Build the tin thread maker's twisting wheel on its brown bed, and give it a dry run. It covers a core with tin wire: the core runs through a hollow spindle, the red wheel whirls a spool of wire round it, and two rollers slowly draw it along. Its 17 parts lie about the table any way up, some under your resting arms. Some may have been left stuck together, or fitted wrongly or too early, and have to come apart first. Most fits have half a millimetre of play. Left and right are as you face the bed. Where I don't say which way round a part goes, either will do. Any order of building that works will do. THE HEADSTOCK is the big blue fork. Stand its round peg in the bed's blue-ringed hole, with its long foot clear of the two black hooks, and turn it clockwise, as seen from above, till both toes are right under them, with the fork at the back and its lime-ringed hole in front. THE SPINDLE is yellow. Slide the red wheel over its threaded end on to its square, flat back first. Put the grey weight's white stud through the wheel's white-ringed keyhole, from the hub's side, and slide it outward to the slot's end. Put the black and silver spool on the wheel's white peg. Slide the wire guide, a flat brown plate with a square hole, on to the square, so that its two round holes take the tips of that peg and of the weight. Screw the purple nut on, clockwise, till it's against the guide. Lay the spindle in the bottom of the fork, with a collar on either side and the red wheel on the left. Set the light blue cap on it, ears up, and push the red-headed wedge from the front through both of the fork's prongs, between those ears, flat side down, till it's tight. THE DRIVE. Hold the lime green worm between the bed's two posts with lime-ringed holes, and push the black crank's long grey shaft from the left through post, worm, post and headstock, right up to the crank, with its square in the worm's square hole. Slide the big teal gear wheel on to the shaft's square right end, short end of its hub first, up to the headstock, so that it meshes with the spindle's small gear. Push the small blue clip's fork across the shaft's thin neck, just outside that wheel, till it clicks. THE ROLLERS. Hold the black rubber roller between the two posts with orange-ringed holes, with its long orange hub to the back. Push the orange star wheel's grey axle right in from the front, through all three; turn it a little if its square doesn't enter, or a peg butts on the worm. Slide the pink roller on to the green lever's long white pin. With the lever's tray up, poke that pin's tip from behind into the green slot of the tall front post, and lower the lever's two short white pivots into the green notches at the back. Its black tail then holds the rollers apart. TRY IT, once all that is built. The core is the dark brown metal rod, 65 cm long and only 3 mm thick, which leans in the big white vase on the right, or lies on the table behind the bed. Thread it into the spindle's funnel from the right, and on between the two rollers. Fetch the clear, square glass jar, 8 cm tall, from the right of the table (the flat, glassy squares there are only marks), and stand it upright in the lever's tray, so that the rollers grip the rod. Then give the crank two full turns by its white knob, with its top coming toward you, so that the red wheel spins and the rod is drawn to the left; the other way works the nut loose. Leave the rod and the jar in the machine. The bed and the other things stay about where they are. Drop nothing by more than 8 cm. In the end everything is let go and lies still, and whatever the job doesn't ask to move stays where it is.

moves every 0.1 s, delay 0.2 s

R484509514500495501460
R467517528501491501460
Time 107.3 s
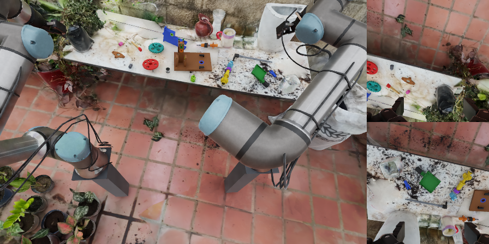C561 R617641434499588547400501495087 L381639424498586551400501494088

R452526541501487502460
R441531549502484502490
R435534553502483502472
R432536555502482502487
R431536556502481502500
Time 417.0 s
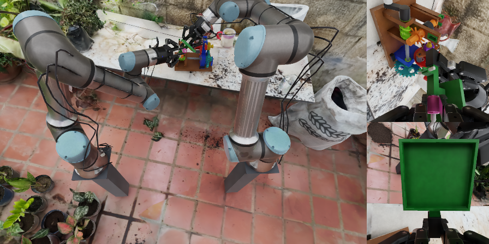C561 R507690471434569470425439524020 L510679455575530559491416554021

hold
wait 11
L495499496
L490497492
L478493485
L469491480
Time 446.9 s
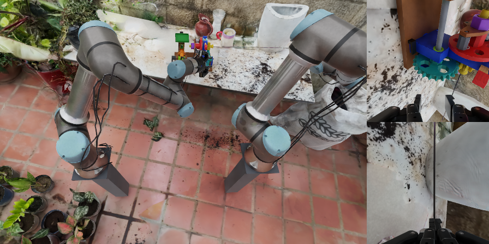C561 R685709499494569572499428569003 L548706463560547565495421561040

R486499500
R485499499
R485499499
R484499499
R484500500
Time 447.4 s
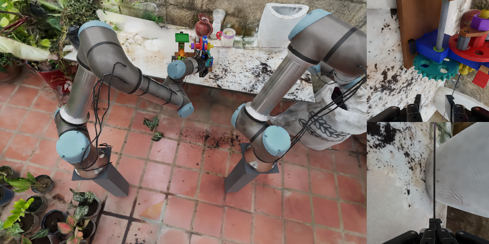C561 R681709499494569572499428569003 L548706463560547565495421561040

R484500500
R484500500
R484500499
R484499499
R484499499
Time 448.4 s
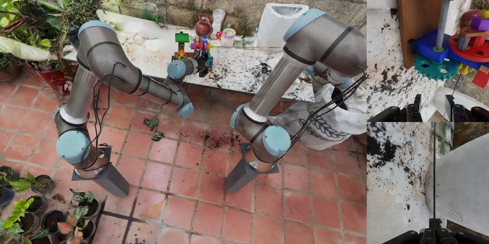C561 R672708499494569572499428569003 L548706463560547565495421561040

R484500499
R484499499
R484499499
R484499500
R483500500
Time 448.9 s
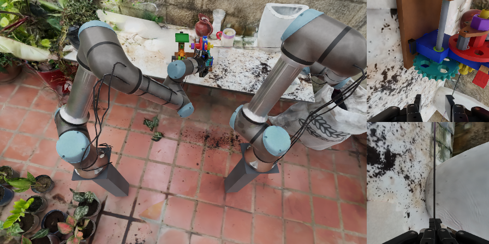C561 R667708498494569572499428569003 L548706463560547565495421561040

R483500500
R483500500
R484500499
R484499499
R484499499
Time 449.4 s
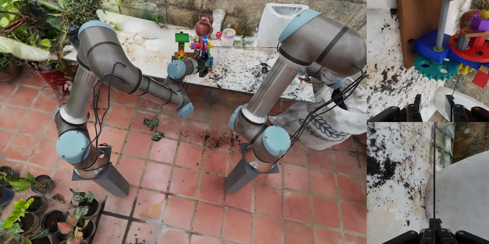C561 R662708498494569572499428569003 L548706463560547565495421561040

R484499499
R484499500
R484500500
R483500500
R483500500
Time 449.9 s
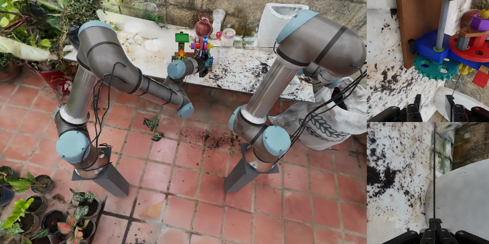C561 R657708498494569572499428569003 L548706463560547565495421561040

R483500499
R484500499
R485499499
R486499500
R487499500
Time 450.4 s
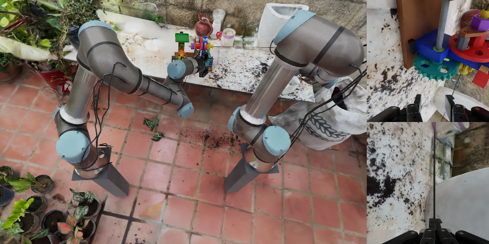C561 R652708498494569572499428569003 L548706463560547565495421561040

R487500500
R488500500
R488500500
R488500499
R488500499
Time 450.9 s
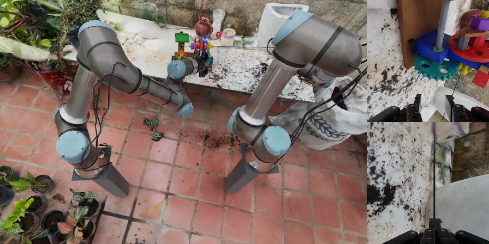C561 R648708498494569572499428569003 L548706463560547565495421561040

R488500499
R488500500
R486500500
R485499500
R484499500
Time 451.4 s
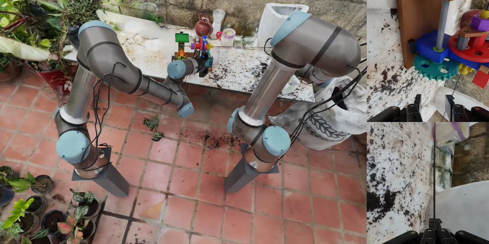C561 R644708498494569572499428569003 L548706463560547565495421561040

R484499499
R484500499
R484500499
R488500500
R492500500
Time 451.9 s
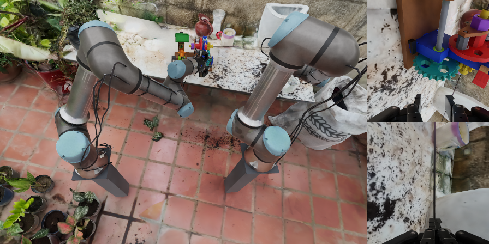C561 R639707497494569572499428569003 L548706463560547565495421561040

R495500500
R498500500
hold
hold
hold
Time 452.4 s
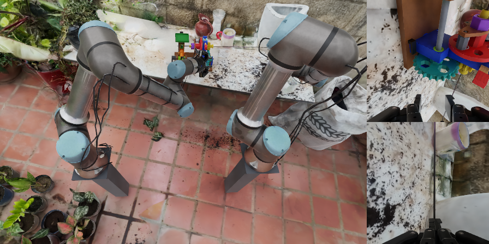C561 R637707497494569572499428569003 L548706463560547565495421561040

hold
R500500500500500500527
R500500500500500500527
R500500500500500500527
R500500500500500500527
R500500500500500500515
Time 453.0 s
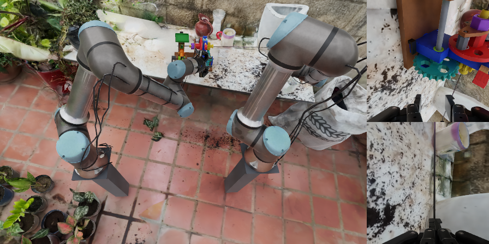C561 R637707497494569572499428569014 L548706463560547565495421561040

hold
hold
hold
hold
hold
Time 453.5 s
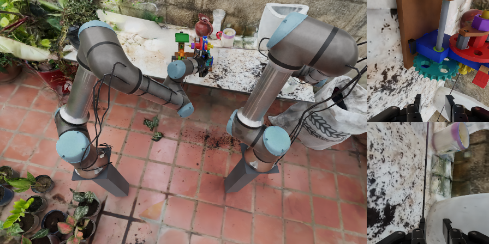C561 R637707497494569572499428569029 L548706463560547565495421561040

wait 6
R501494494 L488490502492495495494
R501488488 L476480504483491490494
R502478476 L466475506470483482494
R504469465499501500500 L460473507460477476490
R511474456493501498540 L456477508453471473500
R517482450487502496540 L453480508449467471500
R523492447481501494540 L450483509447464471500
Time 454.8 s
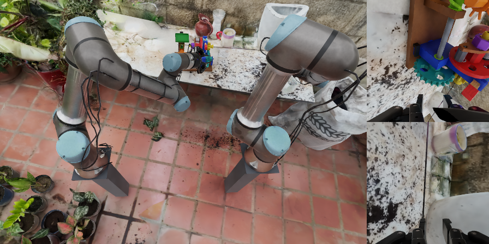C561 R638702491494570571499428570029 L540700464558554561474442577034

R527499445477501494540 L447485509446462471504
R529502445475500494540 L445487509446460472505
R530503445474499494529 L444488509446459473505
R530503444473497495518 L443490510447458474505
R530503444473496495518 L443491510447457475500
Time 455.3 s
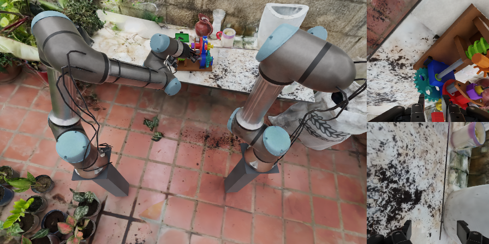C561 R645700476500584555496445583069 L525697467556568548434501575033

R530503444473495496507 L442493510448456476500
R530503444473494497500 L442494510448455477500
R530503444473493498500 L443496510448454478500
R530503444472492499500 L444497510448453479500
R530503444472491500500 L446499510448453481500
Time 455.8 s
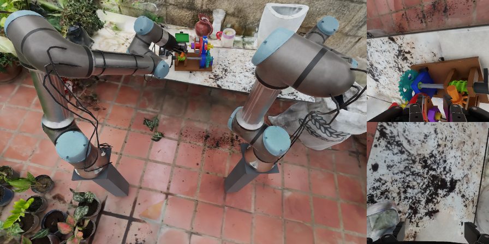C561 R654702459502596529490471595087 L507695470556576533417550524034

R530503444472490501500 L447500510448452482500
R523503457479493501500 L449502509448452483500
R516502471485495501500 L450504509448452483500
R509501483492497501500 L453506509448452484500
R505501491496499501500 L455509509448452485500
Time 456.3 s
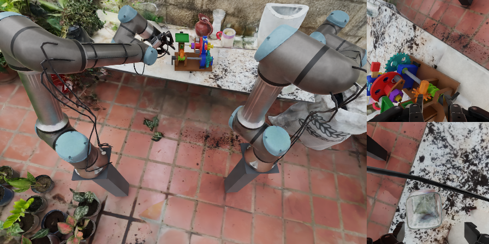C561 R663702444501600504481497598087 L491696472558579519434559454034

R503501496 L459511508447452486500
R502501498 L461512508447452487500
L461518508451456488500
L460524508455461490500
L469521507468472493500
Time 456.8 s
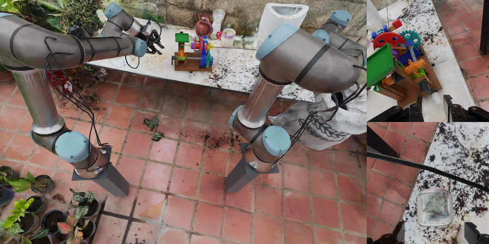C561 R664702442500600500480500598087 L479699475564576506478526406034

L478515505479482495500
L487509503489490497500
L493504502494495499500
L497502501497497499500
L498502500
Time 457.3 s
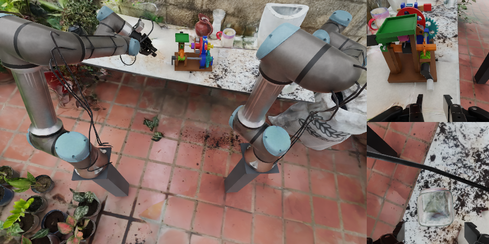C561 R664703442500600500481500598087 L471704476568573502502501400034

hold
hold
hold
hold
hold
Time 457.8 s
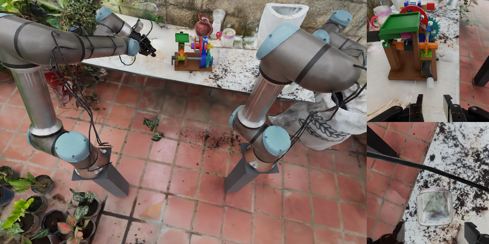C561 R664703442500600500481500598087 L471705476569573502504499400034

hold
R494513501499497500500
R488526501499494500500
R487537502500494500500
R487545501500494500500
R491547501500495500500
R494547501500497500500
R497536500
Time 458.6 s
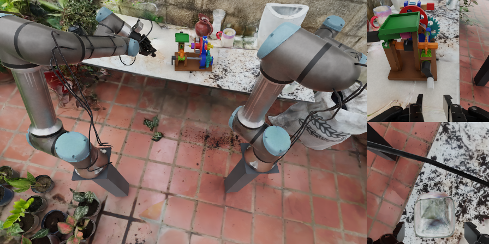C561 R661712442500600500476500597087 L471705476569573502504499400034

R498524500
R499514500500499500460
R500507500500500500460
R500504500500500500460
R500502500
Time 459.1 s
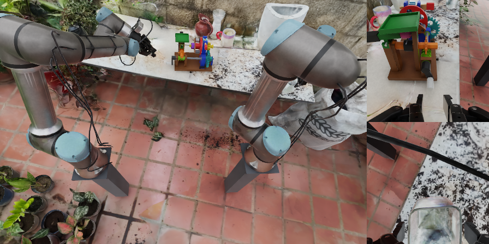C561 R660720442500600500474500597087 L471705476569573502504499400034

R500502500499500500460
R500501499499500500460
R500501499499500500460
R500501499499500501460
hold
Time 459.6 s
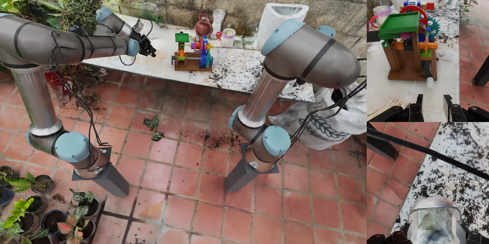C561 R660720442501600500474500597068 L471705476569573502504499400034

hold
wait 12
R500487499
R501473499
R501451499
R502432501
